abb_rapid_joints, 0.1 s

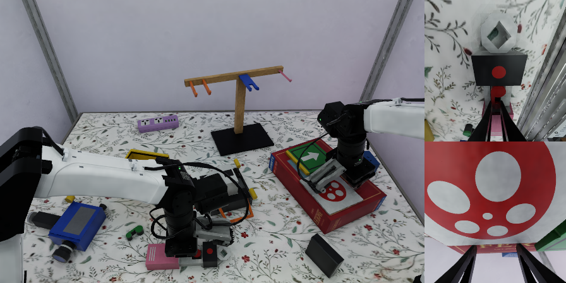R joints 16 103 74 -58 19 -98, 336 -359 80, 14 -30 -94, 92 40 1, 60. L joints -65 112 78 -57 0 22, 150 79 32, -1 1 -100, -100 -6 1, 13. Camera -166 0 647, 76 2 -65, 1 -100 -1
T_ROB_R: MoveAbsJ [16.1,102.8,74.0,-58.1,18.7,-98.2], vmax, fine, tool0;
T_ROB_R: g_MoveTo 60.1;
T_ROB_L: MoveAbsJ [-64.6,112.2,78.3,-56.7,0.2,22.0], vmax, fine, tool0;
T_ROB_L: g_MoveTo 13.0;

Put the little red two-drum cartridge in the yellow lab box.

T_ROB_R: MoveAbsJ [18.1,101.2,72.9,-60.7,14.9,-95.3], vmax, fine, tool0;
T_ROB_R: g_MoveTo 59.7;
T_ROB_L: g_MoveTo 8.8;
